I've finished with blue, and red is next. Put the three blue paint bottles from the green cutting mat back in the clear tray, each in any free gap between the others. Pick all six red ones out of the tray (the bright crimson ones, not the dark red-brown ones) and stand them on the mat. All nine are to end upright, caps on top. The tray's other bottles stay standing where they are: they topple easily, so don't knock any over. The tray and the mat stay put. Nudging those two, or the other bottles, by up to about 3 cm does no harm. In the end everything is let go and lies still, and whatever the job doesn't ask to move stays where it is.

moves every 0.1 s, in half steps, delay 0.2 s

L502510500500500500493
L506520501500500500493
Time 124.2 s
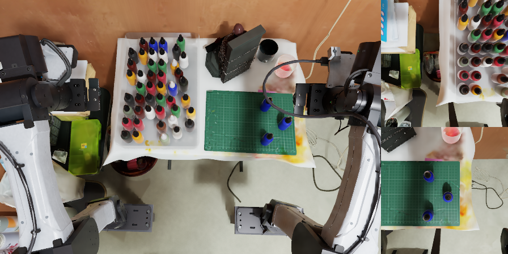C572 R575653314502589545600500497098 L437651317498589546600501501098

L512542503498502500488
L518552504500502500492
L521562507502500500488
L521564511504500500492
L520564517506498501488
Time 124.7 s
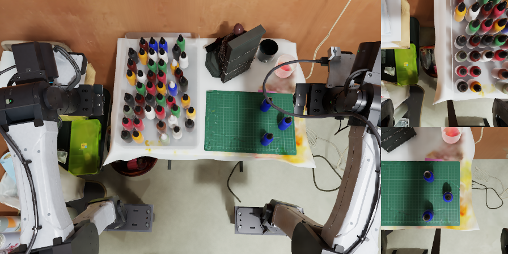C572 R575653314502589545600500497098 L439660316500591542600500498083

L520564521508498501492
L520566521508498501488
L520564521508498501492
L518560520510496501488
L517558522510496499492
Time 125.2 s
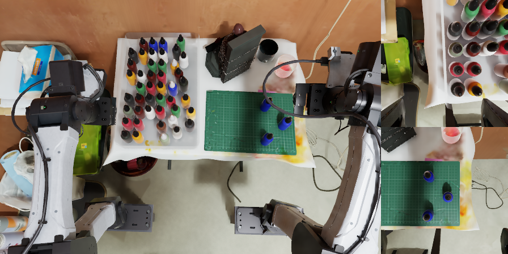C572 R575653314502589545600500497098 L444676316501592538600500496065

L513546522510496499488
L511536522510496499492
L510526519510498501488
L510524515506498501492
L508524513504498500488
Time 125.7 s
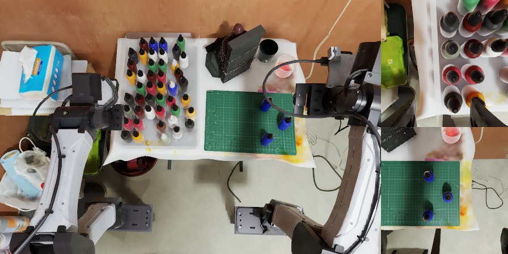C572 R575653314502589545600500497098 L448691317502593538600500496045

L508524513504498500492
L505520509
L505518509
L503514508
L505518507
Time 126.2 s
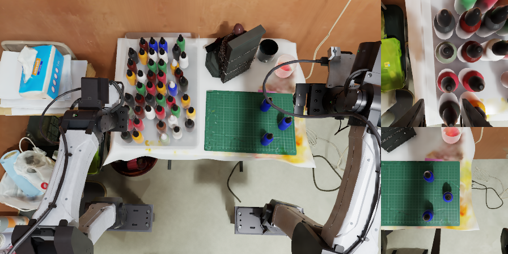C572 R575653314502589545600500497098 L449696318502592539600500495031

L505516505
L505516505
L503516504500498500500
L501514504
L502508502
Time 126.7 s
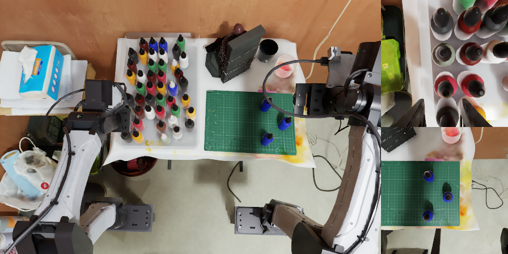C572 R575653314502589545600500497098 L450699319502592540600500495031

L502504502
hold
hold
hold
L502522502
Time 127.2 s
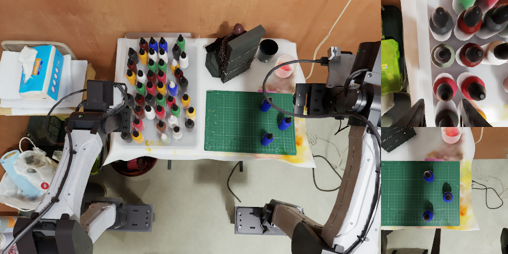C572 R575653314502589545600500497098 L451700319502592540600500495031

L501542504
L501556504
L501556506
L503530512
L502508514506500499500
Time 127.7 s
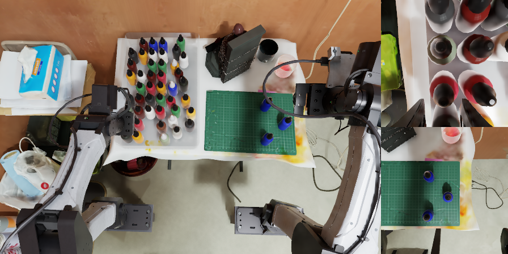C572 R575653314502589545600500497098 L451708318501593537600500496031

L500494516506500499500
L501494510
L501496506
L500496504
L500496504
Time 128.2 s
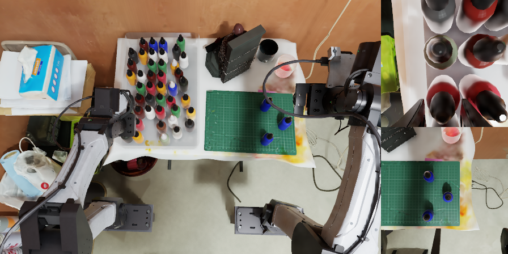C572 R575653314502589545600500497098 L451711319501592538600500496031

L500496504
L501496504502500500469
L501496504502500500469
L500494504502500500482
L500496502502500500482
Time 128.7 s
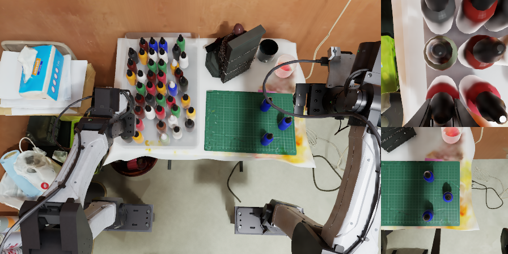C572 R575653314502589545600500497098 L451711319501592539600500496019

L500496504502500500482
L500474504
L500452502
L500414502
L499392494
L500396486
L499418476492500499490
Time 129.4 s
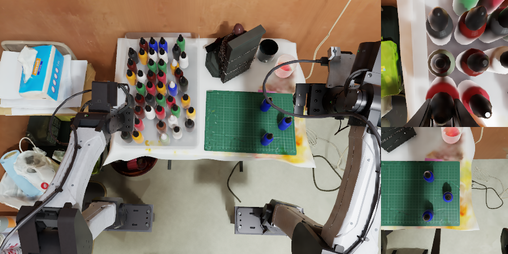C572 R575653314502589545600500497098 L451705322501591540600500496019

L498454468488500501490
L498474468486500500490
L499486472488500501490
L499490478492500499490
L500496484494500499490
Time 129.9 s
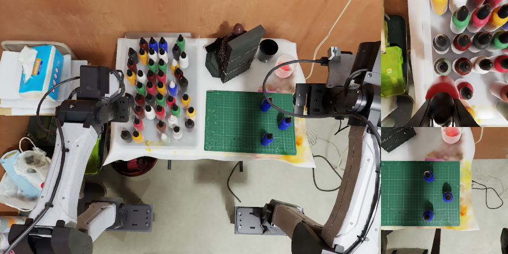C572 R575653314502589545600500497098 L451687322502591542600500496019

L500498486
L501496490
L501496492
L501496494
L499496494
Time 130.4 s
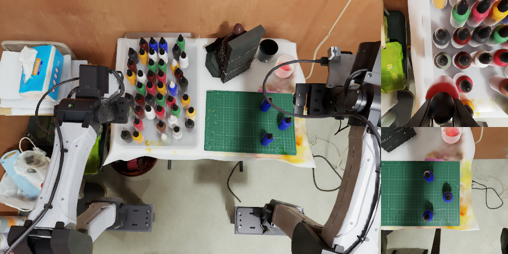C572 R575653314502589545600500497098 L451687321501592540600500496019

L499496496
L500496498
hold
hold
hold
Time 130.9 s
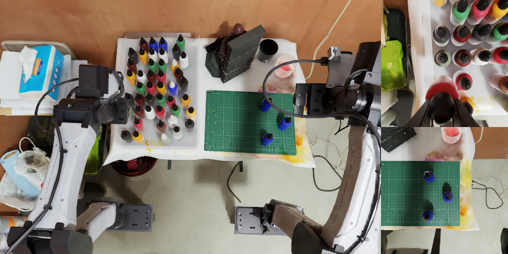C572 R575653314502589545600500497098 L451686320501592539600500496019

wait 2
L508494499500502500490
L516488498500506500490
L539484495500512500490
L558484491500518500490
L574490487498522502490
L578496485498522502490
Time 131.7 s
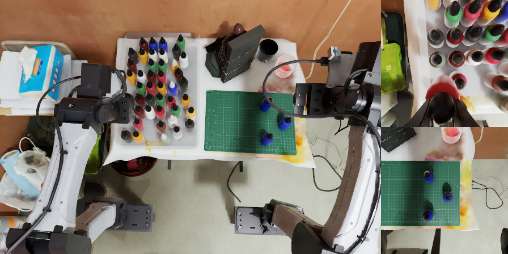C572 R575653314502589545600500497098 L453684320503592540600500493019

L580502486498520502490
L578506487498520502490
L578508489498518504490
L577510493498518504490
L579510494498518504490
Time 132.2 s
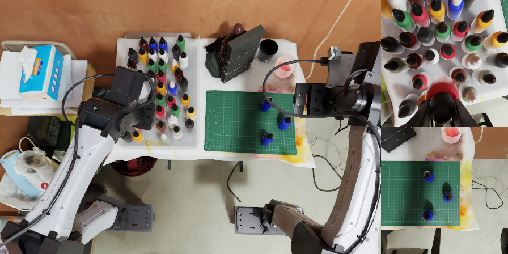C572 R575653314502589545600500497098 L473682317512591539596499473019

L579510496498518504490
L581506498500520502490
L581506498502520502490
L583506498502520502490
L585506500502520502490
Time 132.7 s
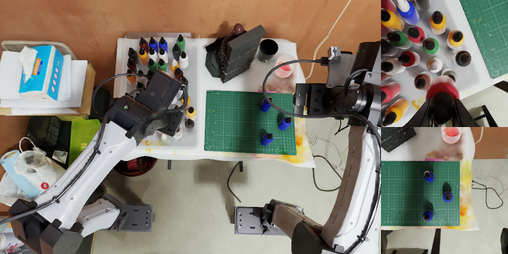C572 R575653314502589545600500497098 L488682314517592535591499458019

L587510501502520502490
L585514500502520502490
L583524500502522502490
L583532500502522502490
L580542502504524500490
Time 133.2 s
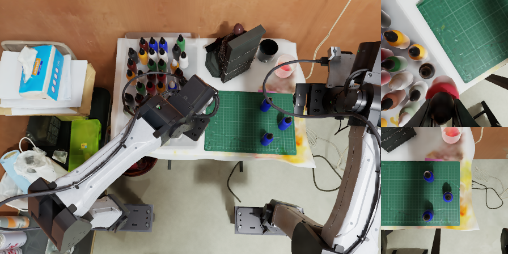C572 R575653314502589545600500497098 L507682311523592531582499443019

L581548500504526500490
L566558502504526500490
L552568502502526500490
L534572504502524500490
L520576500500524500490
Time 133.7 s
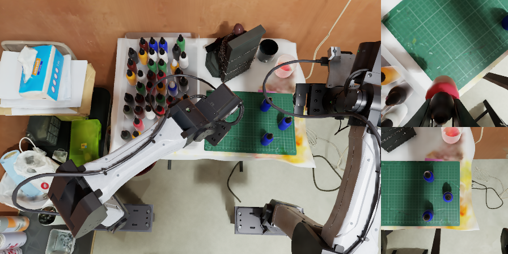C572 R575653314502589545600500497098 L520689310526592529573500432019

L514570500500520500490
L512562501500518500490
L512558501500512500490
L510558501500510502490
L504550500500506502490
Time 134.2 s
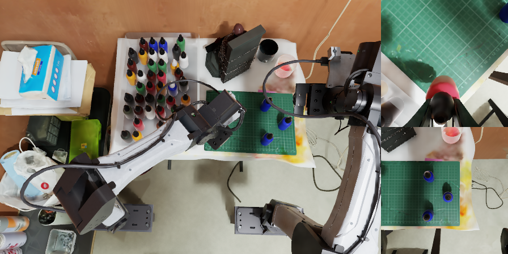C572 R575653314502589545600500497098 L523699309530592526566500425019

L504548500498506502490
L502546498
L502546498
L499544496498504504490
L498544498
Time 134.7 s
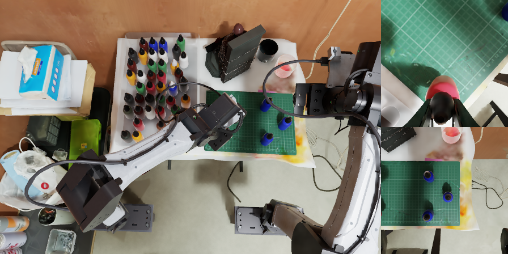C572 R575653314502589545600500497098 L524703310531591527564500424019

L498544498
L498548498498504504490
L497546496498504504490
L497538496498504504490
L497532496498504504490
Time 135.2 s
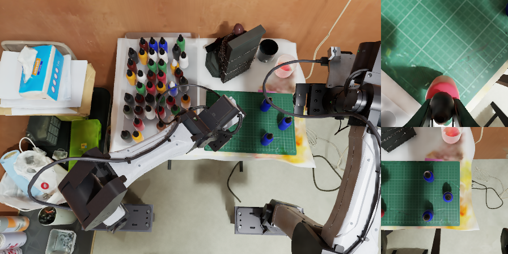C572 R575653314502589545600500497098 L525706310531591527564500423019

L499528496498504504490
L497530496497504506490
L497530496497504506521
L495526495496502503521
L497516496498502502518
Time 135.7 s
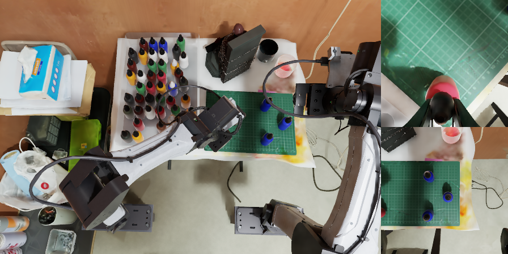C572 R575653314502589545600500497098 L525708310531591527564501423020

L498506498
hold
hold
hold
hold
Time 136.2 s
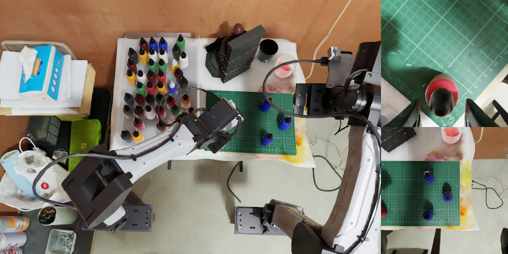C572 R575653314502589545600500497098 L524711310531592526563501422039

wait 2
L498484500
L498468500
L496426501500490502500
L499384506500480500500
L487376521502470498500
L467392526502462498500
L439436535500460502500
L423464551499460506500
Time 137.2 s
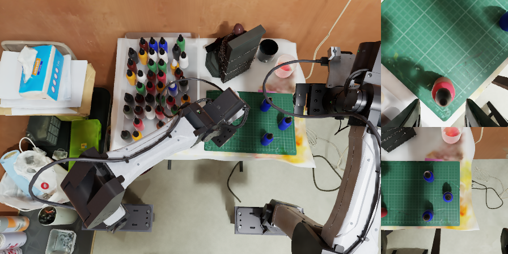C572 R575653314502589545600500497098 L526700311530592526567499425039

L422476563501460504500
L429472568504462500500
L435472569504464499500
L437474569504466500500
L439478569504466500500
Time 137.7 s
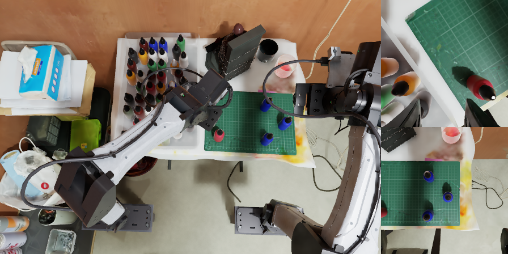C572 R575653314502589545600500497098 L513694322522593531583499444039

L439486569504466502500
L437490567502466502500
L437488569504466502500
L437492571504466502500
L437494569504466502500
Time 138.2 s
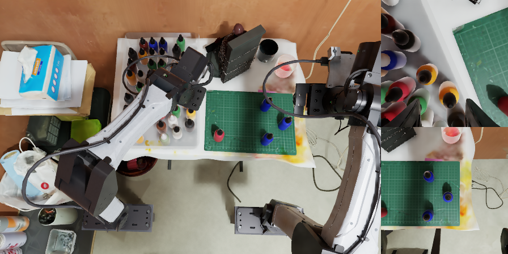C572 R575653314502589545600500497098 L501693336515592535593499462039

L437498569504466502500
L437500567504466502500
L446498562504470502500
L453496557506472501500
L464494546506476501500
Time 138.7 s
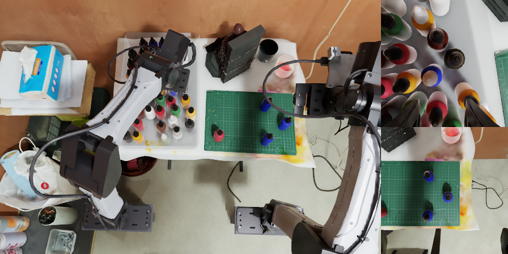C572 R575653314502589545600500497098 L489696348507593536598500481039

L469494539506480501500
L473492539506482501500
L473492539506482501500
L478490532508484501500
L480490528508486503492
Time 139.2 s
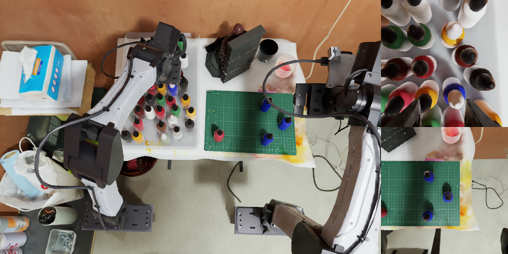C572 R575653314502589545600500497098 L483699355503593536600500492039

L483492526508486503492
L482494528506486503495
L483492524506488503500
L485490524506488501500
L485490522508488501500
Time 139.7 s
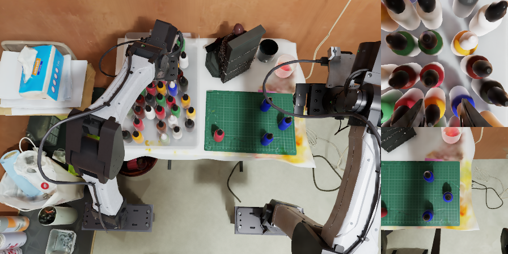C572 R575653314502589545600500497098 L481701358501593536600500498031

L485494524508488501500
L487494523506490503500
L488494519506490503500
L490494517506490503500
L490488515506492503500
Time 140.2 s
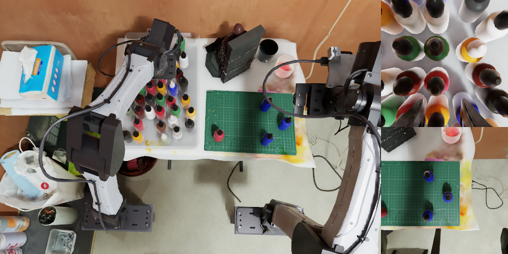C572 R575653314502589545600500497098 L479702359500593537600500501031

L490488515506492503500
L490488513506492503500
L490488513506492503500
L490488513506494503500
L490488513506494503500
L493488511506494503500
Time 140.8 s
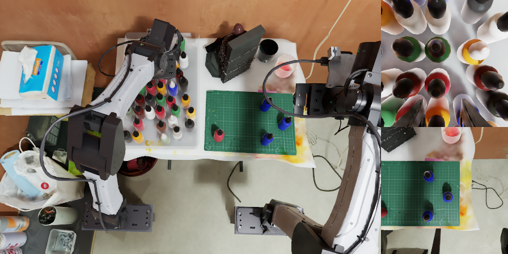C572 R575653314502589545600500497098 L479702360500593537600500502031

L495490509
L499494506
hold
hold
hold
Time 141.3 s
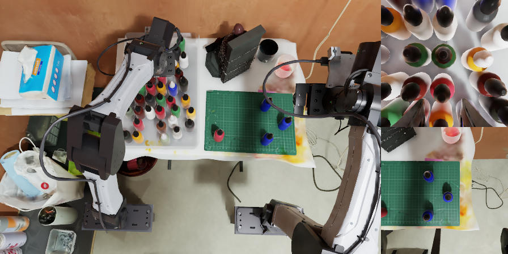C572 R575653314502589545600500497098 L478701361497592539600501505031

hold
L500520500
L498540500
L498558500
L495572493
L497552496
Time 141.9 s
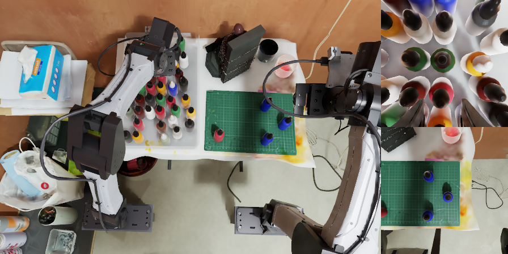C572 R575653314502589545600500497098 L478703362497591541600501505031

L496528498
L498510500
L496508498
L495510493
L495508491
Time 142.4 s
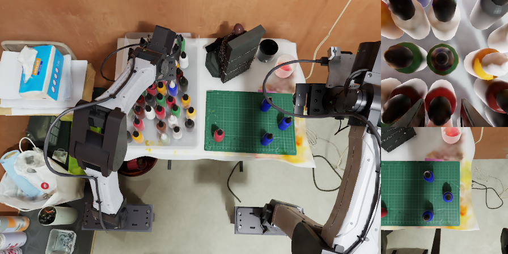C572 R575653314502589545600500497098 L478709363497592540600501505031

L499504492
L500500496
L502498498498502500470
L502498498500502500470
L502498498500502500482
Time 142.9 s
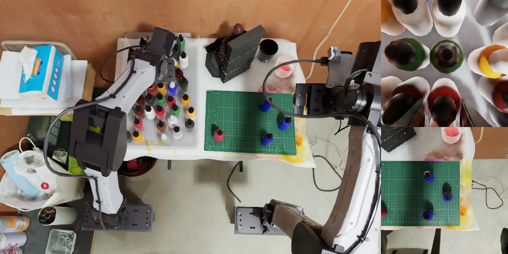C572 R575653314502589545600500497098 L477711362497592539600501506025

L502498498498502498482
L502498498500502498482
L502476498
L500454498
L500414498
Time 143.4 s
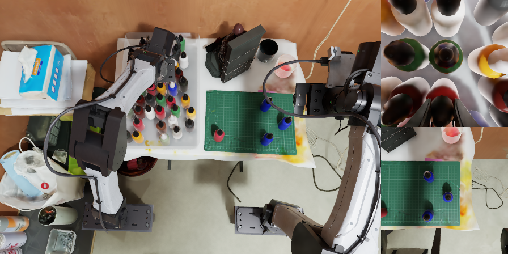C572 R575653314502589545600500497098 L477711362497592539600501505020

L502376502
L501366504
L499378496
L494416485
L494444483
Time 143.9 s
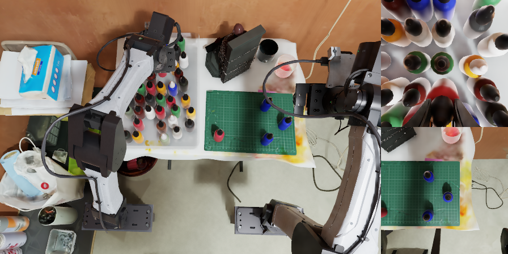C572 R575653314502589545600500497098 L478696364498592540600500504019

L494462483
L495468489
L497472496
L498474500
L500474502
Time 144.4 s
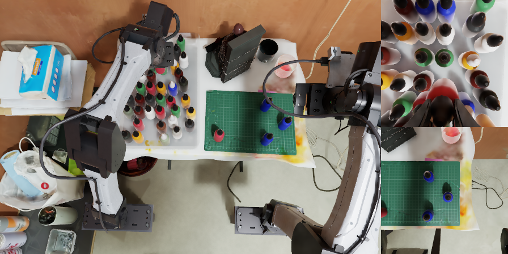C572 R575653314502589545600500497098 L478689362497593538600501504019

L500474504
L500474504
L500476504
L500484502
L500488500
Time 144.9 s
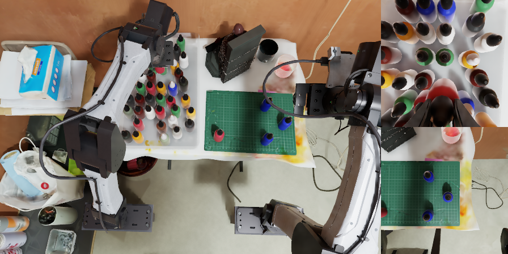C572 R575653314502589545600500497098 L478688362497593538600501504019

L500490500
L500494500
hold
hold
hold
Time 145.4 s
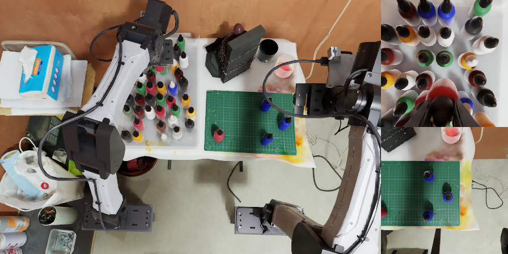C572 R575653314502589545600500497098 L478686362498592539600501504019

hold
L507496495
L515492490500504500490
L533486474498508500490
L551482462500512500490
L569486448500518500490
L578494439498520502490
L575510435496518501490
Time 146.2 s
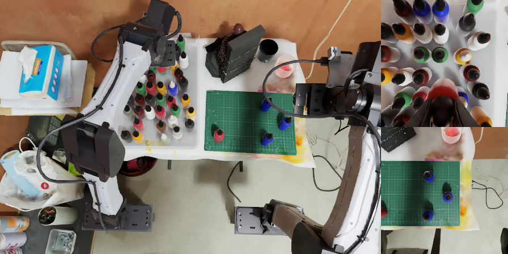C572 R575653314502589545600500497098 L479684360499592539600500502019

L570520438494516503490
L568522438494514503490
L568518440498514504490
L568516440498514504490
L566516442500512504490
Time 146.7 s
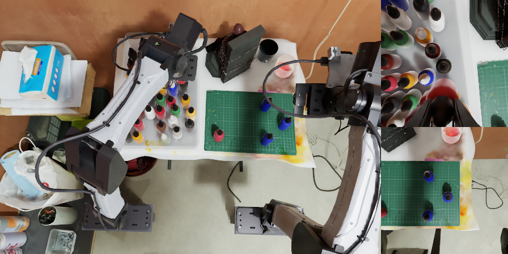C572 R575653314502589545600500497098 L497681348506592539599499486019

L565520446500512504490
L561530445500512504490
L563536447500512504490
L563538449502512502490
L564540451502512502490
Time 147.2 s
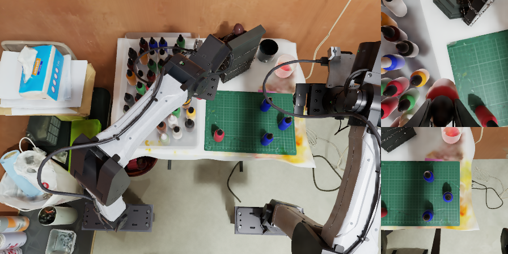C572 R575653314502589545600500497098 L511683335510592537596500474019

L562542455504512502490
L549552466504512502490
L537564476504512502490
L520570488504510502490
L514564498504510500490
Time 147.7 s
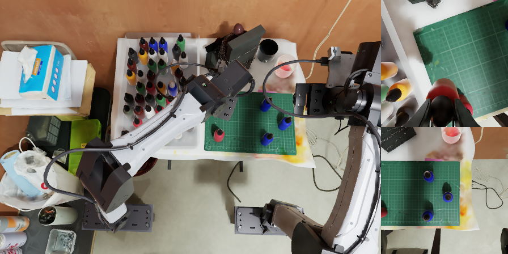C572 R575653314502589545600500497098 L522690325514593535593500463019

L514556502504510500490
L516548502504508499490
L516548500504506499490
L512552497
L511552495
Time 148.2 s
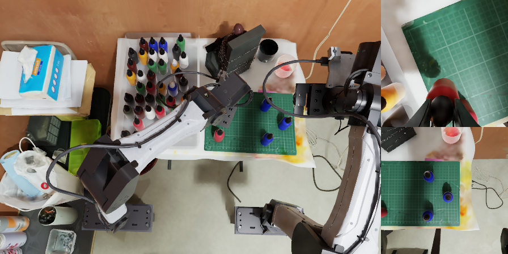C572 R575653314502589545600500497098 L523699324515592536591500459019

L511550495
L511548495
L509548493498504504490
L507548493498504504490
L505552491497504506490
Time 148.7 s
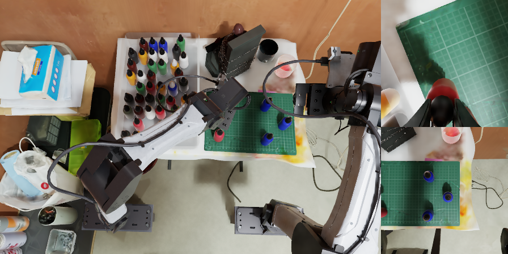C572 R575653314502589545600500497098 L524703325517591537591499459019

L505554489495504507490
L505550491495504507490
L505550491495504505490
L503546488495504505490
L503544488495504507490
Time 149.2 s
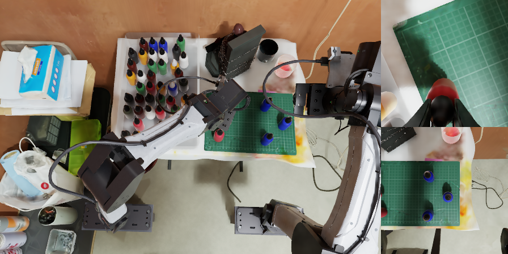C572 R575653314502589545600500497098 L524705325518591538591499459019

L503540488495504507490
L503538490495504507490
L503540490495504507514
L503540488495504507512
L501534490495502505510
L499522492
